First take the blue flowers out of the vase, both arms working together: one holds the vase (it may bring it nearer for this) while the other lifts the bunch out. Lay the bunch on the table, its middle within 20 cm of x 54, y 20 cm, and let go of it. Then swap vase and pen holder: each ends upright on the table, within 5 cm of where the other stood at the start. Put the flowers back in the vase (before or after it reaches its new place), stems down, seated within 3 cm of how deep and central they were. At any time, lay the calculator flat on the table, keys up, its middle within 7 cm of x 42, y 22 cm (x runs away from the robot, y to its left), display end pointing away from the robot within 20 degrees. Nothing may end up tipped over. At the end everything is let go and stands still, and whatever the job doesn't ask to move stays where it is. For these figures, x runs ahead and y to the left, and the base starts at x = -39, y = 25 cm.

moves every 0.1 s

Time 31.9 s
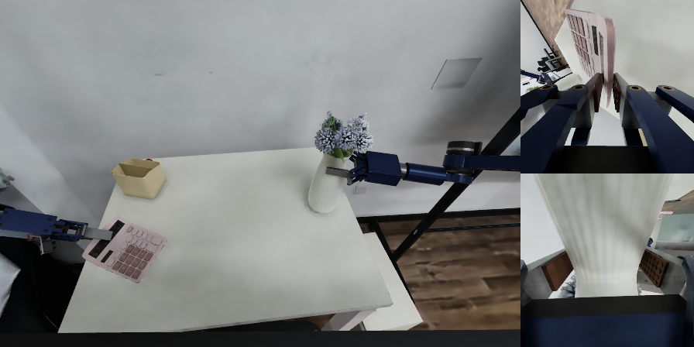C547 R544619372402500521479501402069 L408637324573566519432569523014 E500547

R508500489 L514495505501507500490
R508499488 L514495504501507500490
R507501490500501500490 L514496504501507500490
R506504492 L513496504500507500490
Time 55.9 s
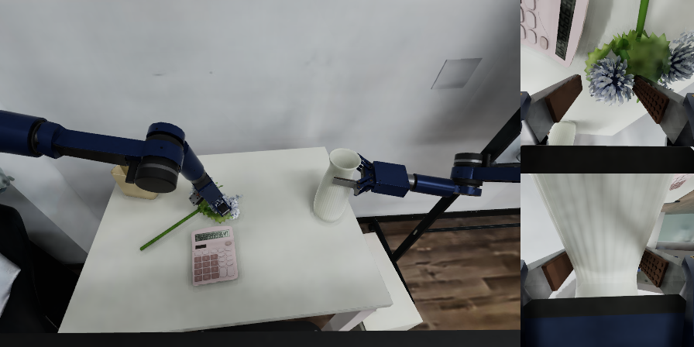C547 R548622367403499522478501403069 L471648357514595527440487579065 E500547

L499486498
L499485498
L498485497
L498485497
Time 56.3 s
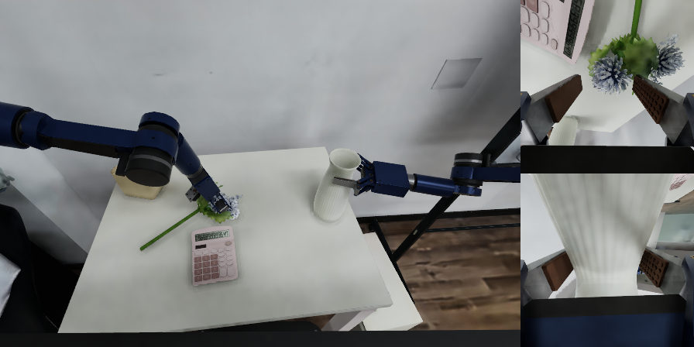C547 R548622367403499522478501403069 L470643355514595527440487579065 E500547

L499486498
L499487498
L499486499500500500492
L499485500500500500492
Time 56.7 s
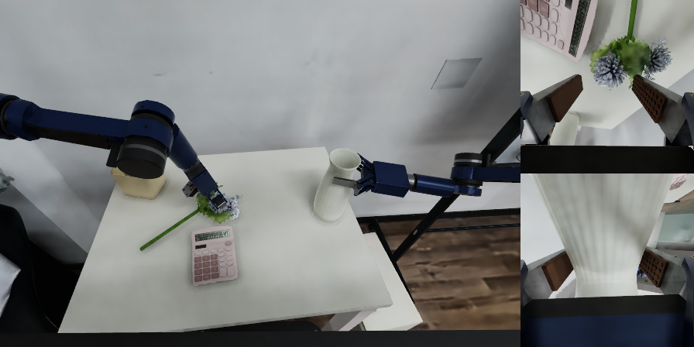C547 R548622367403499522478501403069 L469637354514595527439487578061 E500547

L500485500500500500484
L500485499500500500484
L500485500500500500484
L500485500500500500484
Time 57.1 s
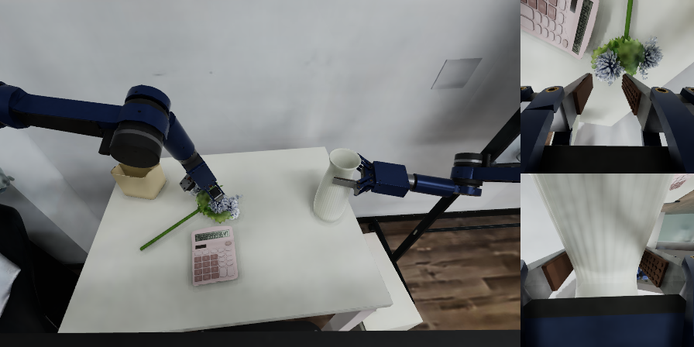C547 R548622367403499522478501403069 L469631354514595526439487578037 E500547

L500484500500500500488
L500486500501501500494
L500489500
L499492500
